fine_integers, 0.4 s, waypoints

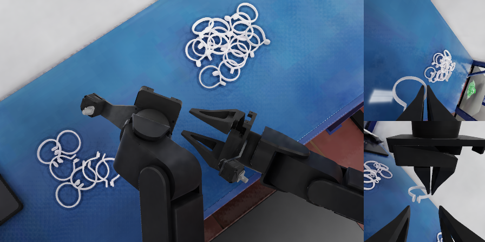R 480 8 117, 88 48 -3, 38 -67 64, 40. L 538 32 126, 44 -47 -77, 37 -68 63, 4. Base. Camera 328 143 885, 21 -15 -97, -59 -80 0
48018,849,11713,17872,12127,20938,3959,53841,3204,12558,23917,6841,4134,353,0,0,0

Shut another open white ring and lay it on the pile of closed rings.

47899,1196,11653,17854,12234,20938,4096,53771,3176,12982,23812,6800,4225,0,0,0,3
